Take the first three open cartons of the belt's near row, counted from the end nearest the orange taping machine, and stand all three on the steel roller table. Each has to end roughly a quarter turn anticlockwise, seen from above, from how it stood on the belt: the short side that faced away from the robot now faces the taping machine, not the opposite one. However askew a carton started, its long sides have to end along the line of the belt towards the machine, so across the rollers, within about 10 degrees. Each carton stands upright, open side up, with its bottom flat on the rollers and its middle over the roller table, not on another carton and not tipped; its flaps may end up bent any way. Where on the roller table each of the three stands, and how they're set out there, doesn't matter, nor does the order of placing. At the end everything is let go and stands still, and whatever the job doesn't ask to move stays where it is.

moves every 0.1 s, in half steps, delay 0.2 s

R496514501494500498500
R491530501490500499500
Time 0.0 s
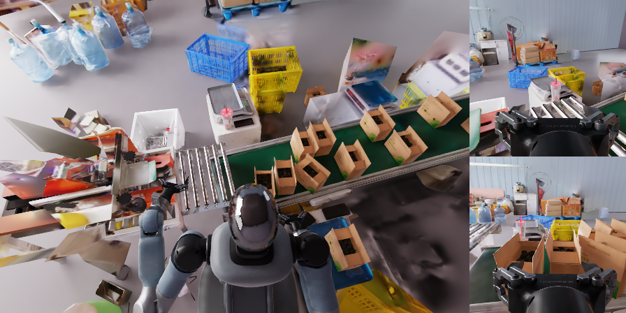C557 R562812380487526596599499514104e579760222 L424778407523529593597502475104e414785250

R477544508475500499500e551522524
R465560510462500495500e564542538
R449526516462496495500
R451500518463498497500
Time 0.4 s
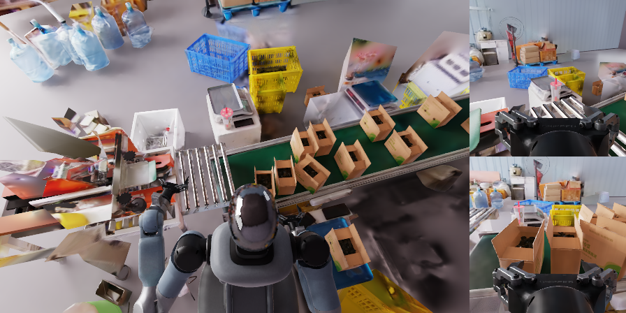C557 R560822380489541591599499513104e583764225 L424778407523529593597502475104e414785250

R442492524467500498500
R433500528467500498500e729586743
R424512529480496498500e737566766
R426540515478494491500e668558752
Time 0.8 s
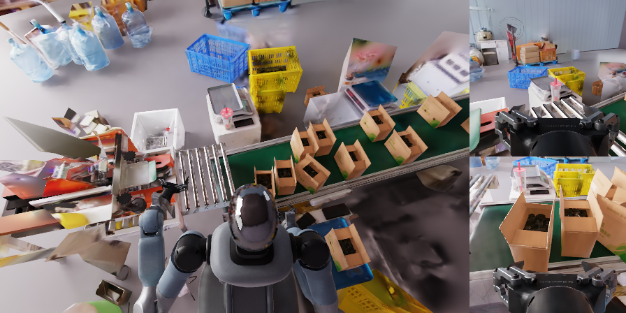C557 R551826382490564576599501512104e589780240 L424778407523529593597502475104e414785250

R444550506483494488500e592538687
R462534507494494492500e541520611
R481512507
R496504501
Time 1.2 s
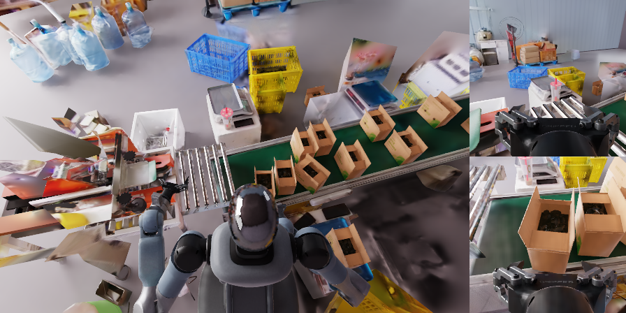C557 R539830386489571570599501514104e614790273 L424778407523529593597502475104e414785250

hold
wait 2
R497532522
R497560545500502500500
R501562544
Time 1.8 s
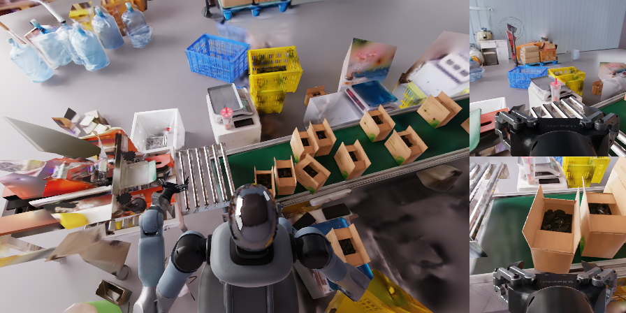C557 R537832387489571570599501515104e616791278 L424778407523529593597502475104e414785250

R502550536e518500558
R494534525e524496564
R494522521
R491526524501508498500
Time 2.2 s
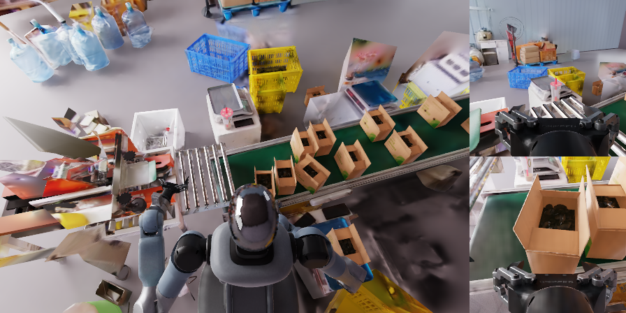C557 R536842395489571570599501514104e615793286 L424778407523529593597502475104e414785250

R498536535500518500500e464532535
R499542537498520499500e468528543
R504542541501516498500
R499526525500508500500
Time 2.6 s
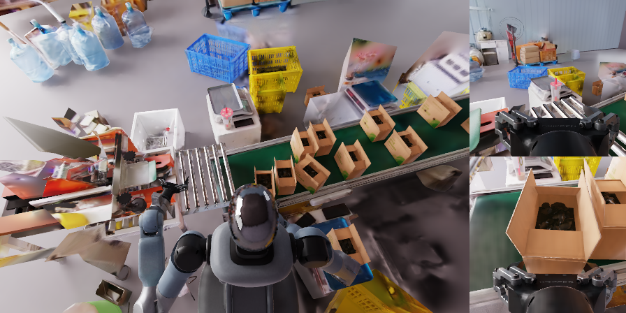C557 R536848401496571571600501505104e612797293 L424778407523529593597502475104e414785250

R502512507
hold
hold
hold
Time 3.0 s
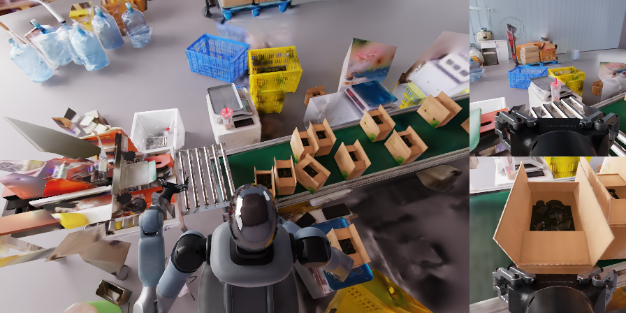C557 R536852405500571571600500500104e608799296 L424778407523529593597502475104e414785250

R500500500500500500476
R500500500500500500476
R500500500500500500483
R500500500500500500484e513492521
R498484501500500500485e515490526
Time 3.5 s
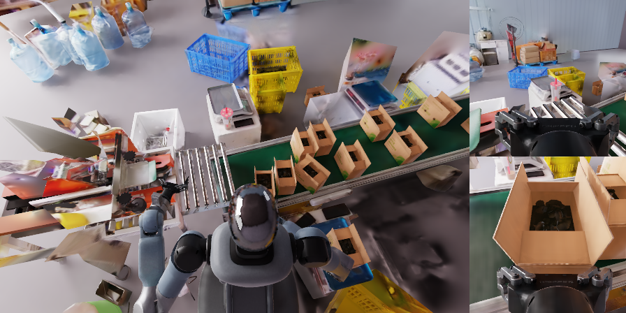C557 R536852405500571571600500500096e608799297 L424778407523529593597502475104e414785250

R498468501500500500486
R488426507502494501490
R476386516504488501490
R467356532508480502490
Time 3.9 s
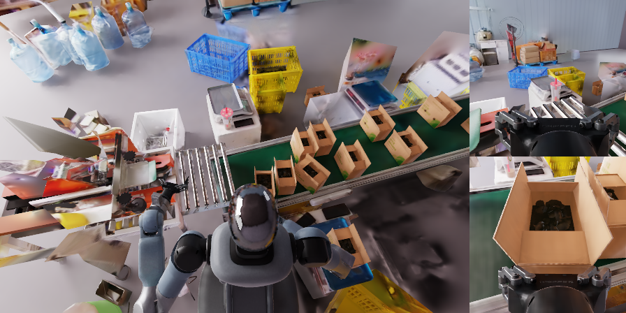C557 R536850404500573569600499501094e610798300 L424778407523529593597502475104e414785250

R460352534507474504490e522478584
R455354539507468504490e551444626
R451356544508462500490
R441378549508452500490
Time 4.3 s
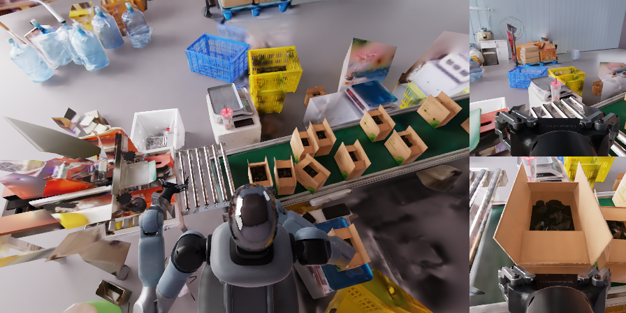C557 R529827407487573567598501517094e613794312 L424778407523529593597502475104e414785250

R434398557508446500490e578322649
R437442562505444497490e558316624
R441470572507446496490
R441492572505446497490
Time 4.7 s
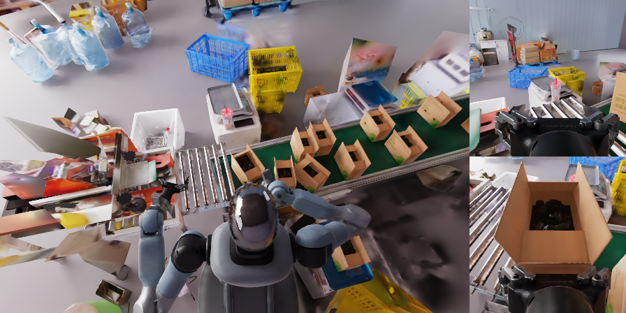C557 R513807414461572558585503553094e626769340 L424778407523529593597502475104e414785250

R437496575503446497490e476400580
R433492582503448497490
R426490584504448501490
R421490587504448501490
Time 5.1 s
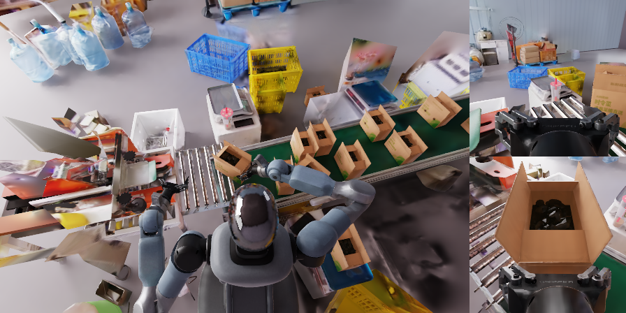C557 R497806425441572537554501584094e624746358 L424778407523529593597502475104e414785250

R421494589502448501490e383434596
R413492595502448501490e354442594
R413494599504450499490
R421498593504462501490
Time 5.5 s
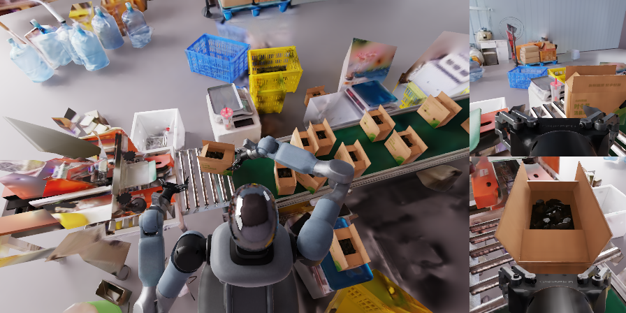C557 R478806437430571508513502599094e603737377 L424778407523529593597502475104e414785250

R435500585504470501490
R459500567504486499490
R478500552504500499490
R498498529
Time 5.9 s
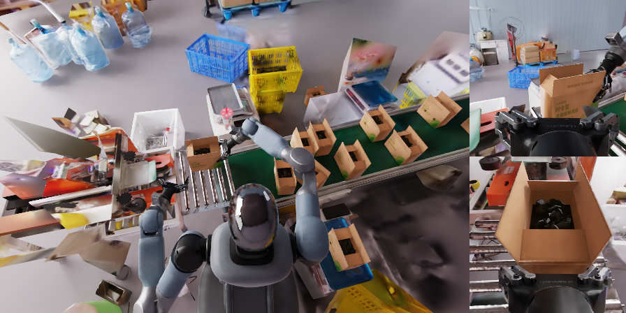C557 R460807448431571486482501598094e568734388 L424778407523529593597502475104e414785250

R500494515
R500490506
R500490506
R499492504e500506500
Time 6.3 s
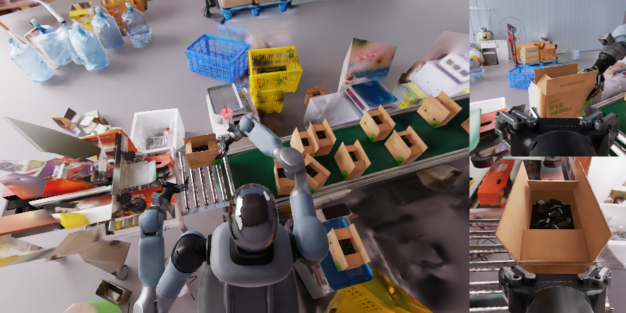C557 R459808453431572487482501598094e559735388 L424778407523529593597502475104e414785250

R499492504
R498490501
R498494501
hold
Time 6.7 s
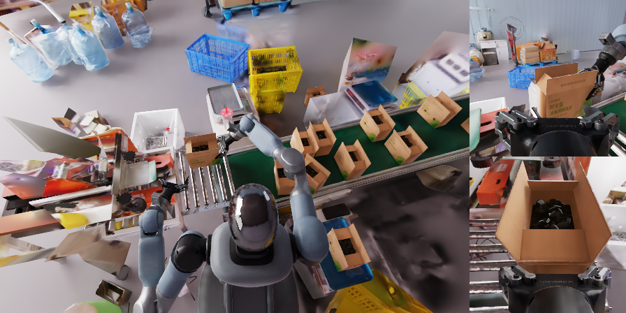C557 R459807453431571487482500598094e560736388 L424778407523529593597502475104e414785250

hold
hold
hold
hold
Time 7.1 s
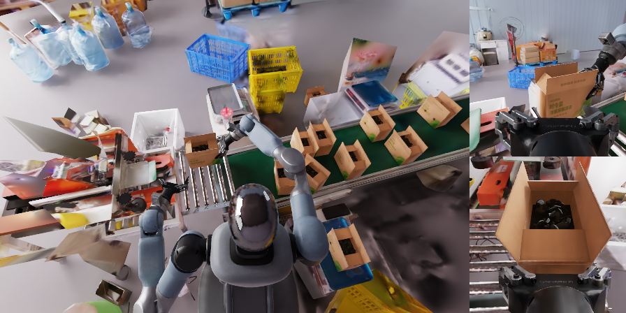C557 R459807453431571488482500598094e560736388 L424778407523529593597502475104e414785250

R500510500
R500522500
R501526498
R502524499
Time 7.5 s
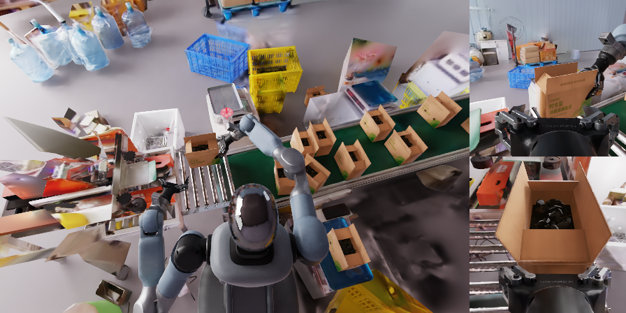C557 R459807454431571488482500598094e559736388 L424778407523529593597502475104e414785250

R502518501
R502514501
R500510500
R500508500
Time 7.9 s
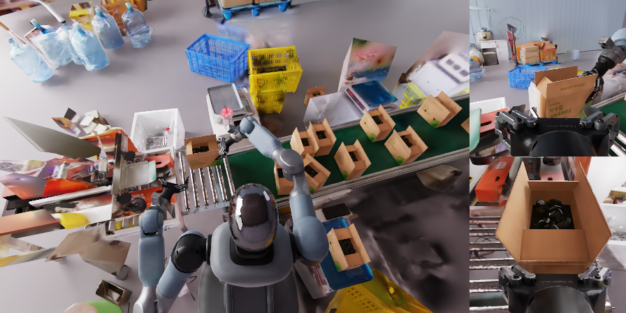C557 R459811453431571488482500598094e559738388 L424778407523529593597502475104e414785250

R500506500
R502504501
R502504501
R502504501
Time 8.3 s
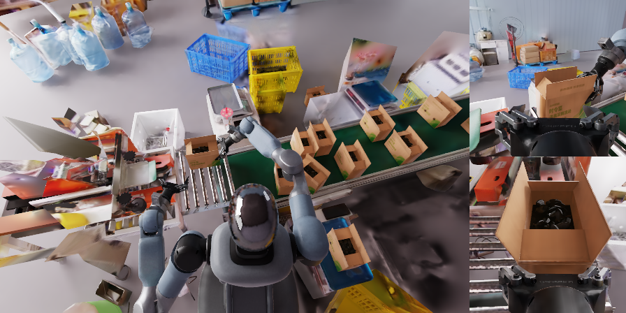C557 R458811454431571488482500598094e558739388 L424778407523529593597502475104e414785250

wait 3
R501502498500500500514
R501502498500500500511
R502502499498500499508
R504502501
R510494503
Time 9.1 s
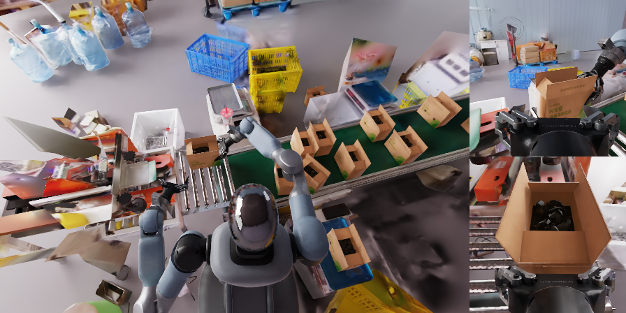C557 R458811453430571487482500598102e558738388 L424778407523529593597502475104e414785250

R516488501
R536466505
R548448506
R568442502500508500500
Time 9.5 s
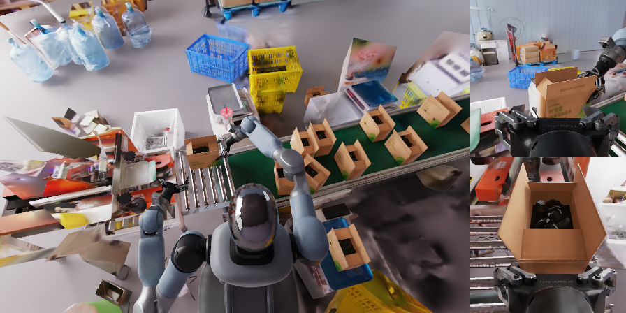C557 R461809454431571487482500598103e562737388 L424778407523529593597502475104e414785250

R580446491500514500500
R583464469500522500500
R572478455499528502500e651510452
R569492439499528502500e640524440
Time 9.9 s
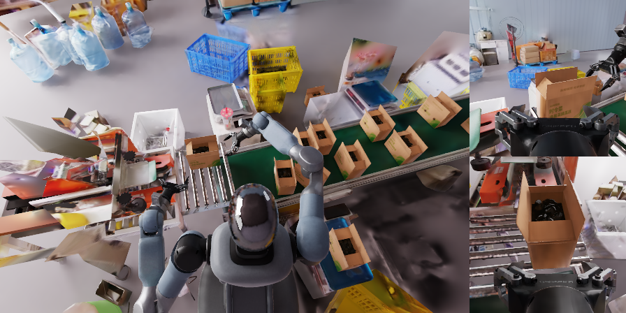C557 R477799456430571495493500600103e581732386 L424778407523529593597502475104e414785250

R565496438499530502500
R568502435498530499500
R569504437498532499500
R573512439499534502500
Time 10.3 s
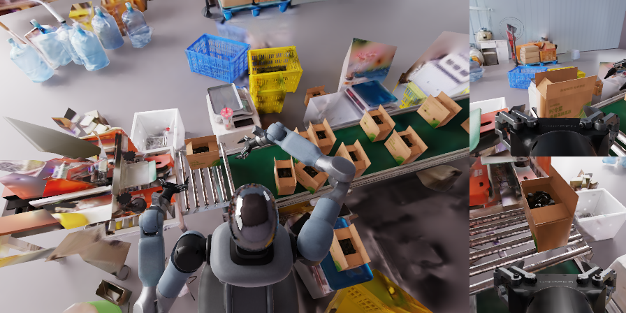C557 R494798448431571513518500598103e609735373 L424778407523529593597502475104e414785250

R576518437499536502500
R581528435498536499500e577498413
R578530436498536499500e569488412
R586538436498538499500
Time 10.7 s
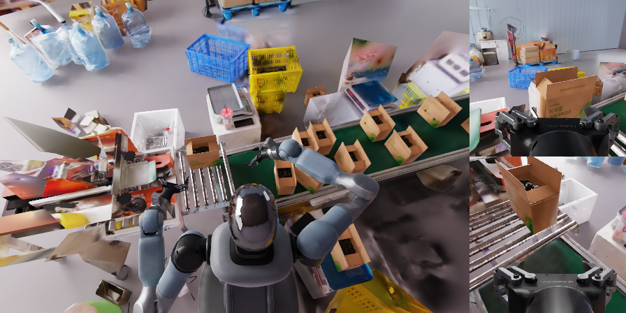C557 R512800439437571533546500589103e628739356 L424778407523529593597502475104e414785250

R587544433499540502500
R592550432499542502500
R592554432498544499500
R596562431496544499500
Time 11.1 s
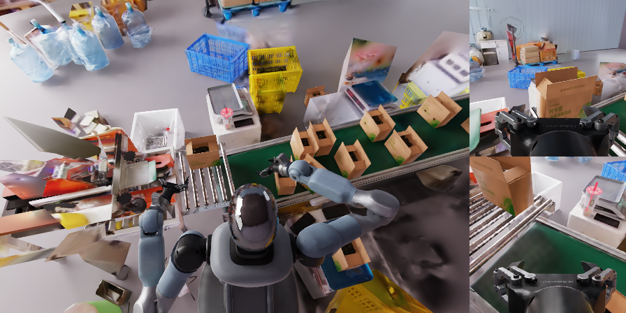C557 R532808429450570551571499570103e641737337 L424778407523529593597502475104e414785250

R595566429496542501500
R596570431496542501500
R596570433498540501500
R581564441496534501500
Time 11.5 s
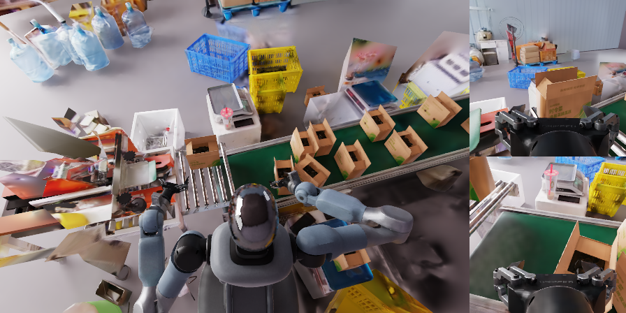C557 R553819418470570565590499543103e647735320 L424778407523529593597502475104e414785250

R570558450496528499500
R543540467498514499500
R528530475498506501500
R516514490
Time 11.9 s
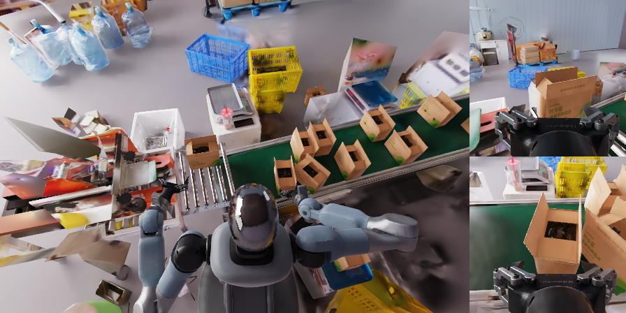C557 R569829408485570570598500521103e648733313 L424778407523529593597502475104e414785250

R508510494
R501504498
R502504499
R502504499
